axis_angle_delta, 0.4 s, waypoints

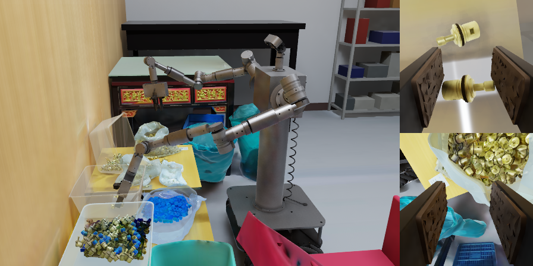R 587 -381 285, -12 6 -99, 90 -41 -13, 32. L 778 312 33, 40 -3 -92, -11 -99 -2, 36. Camera 552 1775 902, -10 -93 -34, -99 10 0

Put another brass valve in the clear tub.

right position: 0.3 0.1 0.1; rotation: -0.67 0.68 -0.31 0.7; gripper: 3.0
left position: -0.1 0.2 -0.4; rotation: 0.00 -0.50 0.87 0.3; gripper: 0.0
